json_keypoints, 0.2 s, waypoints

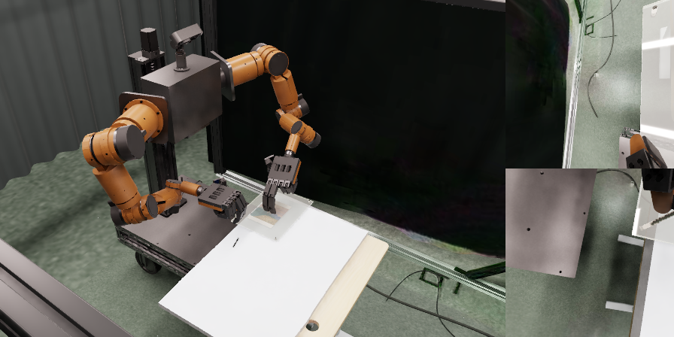R 285 -119 51, 14 26 -96, -87 49 0, 34, tips -96 -78 145, -94 -112 149, -68 -127 146, -37 -90 42, -19 -109 34. L 339 156 32, -9 41 -91, 72 -61 -35, 151, tips -95 46 167, -183 203 102, -160 227 99, -37 91 43, -18 109 35. Camera 1210 -1358 1351, -46 68 -56, 83 56 0
{"right": {"points": [267.7, -149.9, 165.7, 308.4, -132.4, 51.0, 261.5, -105.9, 51.1], "thumb": [-96.0, -77.7, 145.2], "index": [-93.7, -111.8, 149.0], "middle": [-68.2, -126.8, 146.2], "ring": [-37.3, -90.3, 42.4], "little": [-19.4, -109.4, 34.1]}, "left": {"points": [349.8, 106.2, 141.2, 400.7, 104.1, 2.9, 278.0, 207.6, 62.0], "thumb": [-94.7, 45.9, 167.0], "index": [-183.5, 203.2, 102.4], "middle": [-160.0, 227.4, 98.8], "ring": [-36.9, 90.6, 43.1], "little": [-18.4, 109.1, 35.3]}}

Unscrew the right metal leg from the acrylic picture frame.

{"right": {"points": [267.8, -149.8, 163.7, 307.9, -132.1, 49.0, 262.0, -106.2, 49.0], "thumb": [-96.5, -77.6, 145.3], "index": [-93.5, -111.6, 149.0], "middle": [-68.2, -126.6, 146.2], "ring": [-37.2, -90.3, 42.7], "little": [-19.4, -109.6, 34.4]}, "left": {"points": [349.7, 106.1, 141.3, 400.5, 104.1, 3.0, 277.9, 207.5, 62.1], "thumb": [-94.1, 46.0, 166.9], "index": [-183.7, 203.5, 102.7], "middle": [-160.2, 227.7, 98.8], "ring": [-37.0, 90.7, 43.1], "little": [-18.4, 109.1, 35.2]}}
